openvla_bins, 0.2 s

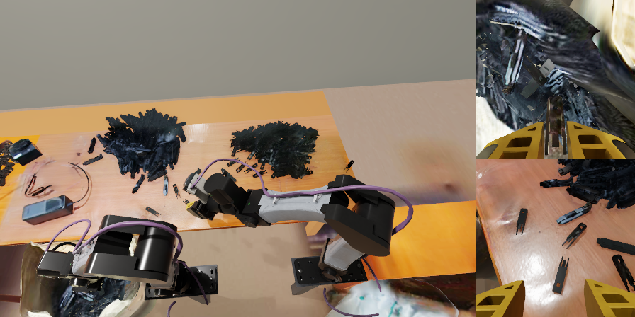R -133 123 773, -75 2 66, 41 -77 49, 39. L -429 350 762, -37 48 80, 10 -83 54, 12. Camera 826, -2 -54 -84

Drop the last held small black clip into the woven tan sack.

128 128 128 128 128 128 109 129 141 149 129 124 128 0
